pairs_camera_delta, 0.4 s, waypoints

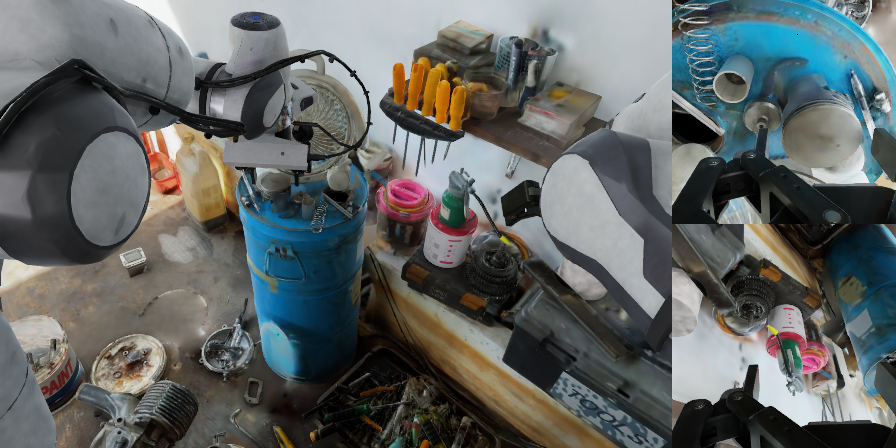R 279 -5 630, -7 31 95, -100 0 -7, 88. L -119 -84 914, -2 58 82, -100 -5 1, 79. Camera 1150, 2 -74 -67

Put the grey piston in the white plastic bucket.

L: position x=-1 y=+13 z=+8 rotation rx=+1.0 ry=+0.2 rz=-0.2 grip=-1
